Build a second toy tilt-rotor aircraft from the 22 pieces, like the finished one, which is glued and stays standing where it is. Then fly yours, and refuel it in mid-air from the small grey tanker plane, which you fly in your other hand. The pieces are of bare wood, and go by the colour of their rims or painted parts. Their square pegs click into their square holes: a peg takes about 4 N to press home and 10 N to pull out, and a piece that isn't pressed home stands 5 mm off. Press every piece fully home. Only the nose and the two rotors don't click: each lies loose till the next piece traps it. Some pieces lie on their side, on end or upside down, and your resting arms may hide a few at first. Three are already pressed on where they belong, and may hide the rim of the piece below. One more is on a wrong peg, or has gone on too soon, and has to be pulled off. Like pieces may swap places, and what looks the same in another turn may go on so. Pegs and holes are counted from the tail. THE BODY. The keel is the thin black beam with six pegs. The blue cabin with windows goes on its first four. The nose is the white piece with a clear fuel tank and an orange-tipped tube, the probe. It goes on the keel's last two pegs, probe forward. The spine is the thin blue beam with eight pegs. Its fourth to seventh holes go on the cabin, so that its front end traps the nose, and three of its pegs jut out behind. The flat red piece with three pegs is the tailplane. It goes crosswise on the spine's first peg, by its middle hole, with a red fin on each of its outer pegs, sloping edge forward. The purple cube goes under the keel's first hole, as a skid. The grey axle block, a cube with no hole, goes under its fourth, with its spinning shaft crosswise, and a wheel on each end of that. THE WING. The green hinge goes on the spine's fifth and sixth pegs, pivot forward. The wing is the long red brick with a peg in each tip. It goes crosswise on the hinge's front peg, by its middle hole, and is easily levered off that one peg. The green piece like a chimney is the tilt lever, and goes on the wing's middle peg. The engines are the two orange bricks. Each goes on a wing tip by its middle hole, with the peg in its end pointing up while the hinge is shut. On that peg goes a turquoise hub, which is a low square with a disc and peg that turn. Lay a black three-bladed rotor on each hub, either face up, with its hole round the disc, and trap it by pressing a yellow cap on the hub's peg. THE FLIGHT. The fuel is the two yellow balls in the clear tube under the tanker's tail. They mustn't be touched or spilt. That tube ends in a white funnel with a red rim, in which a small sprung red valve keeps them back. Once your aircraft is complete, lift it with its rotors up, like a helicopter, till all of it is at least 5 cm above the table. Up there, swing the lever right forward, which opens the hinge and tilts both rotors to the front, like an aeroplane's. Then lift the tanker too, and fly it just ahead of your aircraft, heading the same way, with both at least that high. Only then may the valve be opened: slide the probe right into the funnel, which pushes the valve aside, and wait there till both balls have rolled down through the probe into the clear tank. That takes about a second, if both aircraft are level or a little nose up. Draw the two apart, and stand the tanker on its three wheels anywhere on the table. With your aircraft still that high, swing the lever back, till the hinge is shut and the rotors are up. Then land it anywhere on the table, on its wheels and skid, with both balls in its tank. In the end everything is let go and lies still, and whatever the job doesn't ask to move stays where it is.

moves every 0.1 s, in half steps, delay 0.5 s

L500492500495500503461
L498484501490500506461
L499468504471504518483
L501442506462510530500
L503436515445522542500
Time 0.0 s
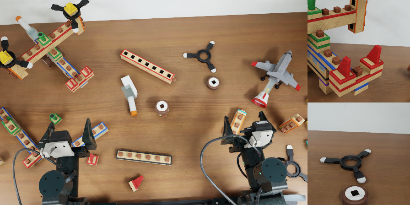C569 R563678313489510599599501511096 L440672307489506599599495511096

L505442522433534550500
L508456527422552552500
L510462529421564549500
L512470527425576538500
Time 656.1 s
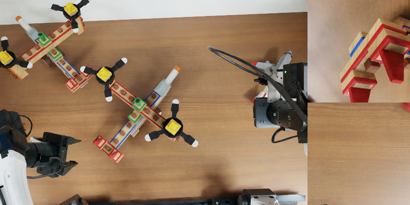C569 R570659310501592540600498502038 L444679287545587518513473595053

R502526500
R502516500504498501500
R500514498
R501514494
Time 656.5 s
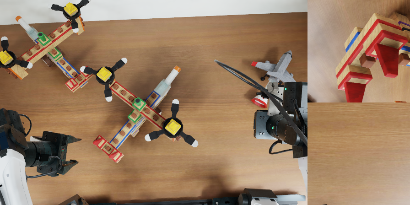C569 R573672306502592539600499497038 L445678288547586519512473595053

R500516492
R500514492
R500514492
R500514492
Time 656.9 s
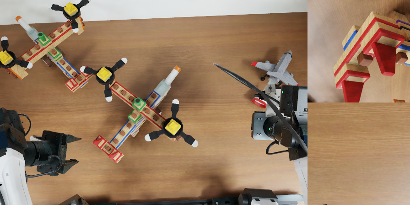C569 R573673307502591542600500497038 L445678288547586519512473595053

R501512494
R501506496
R500504498
hold
hold
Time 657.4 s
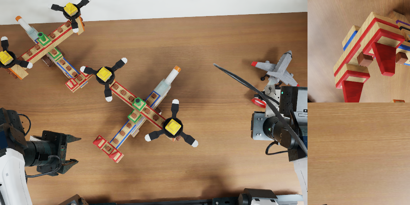C569 R573674307501591542600500497038 L445678288547586519512473595053

hold
hold
L501496502503506503500
L505494505507510506500
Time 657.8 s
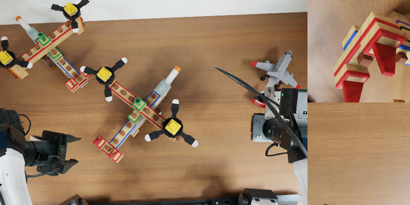C569 R573675306501591542600500498038 L445678288547586519512473595053

L511484513518528512500
L518476521528546519500
L524464528543566529500
L527458535553578535500
L531454536560588541500
L533452533562592543500
L539472526562596543500
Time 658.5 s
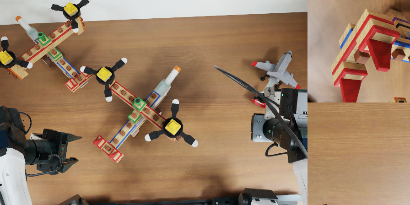C569 R573675306501591542600500498038 L446675289547586519521468592053

L542492520560596543500
L546524515558596542500
L547554509554594541500
L549574503554590541500
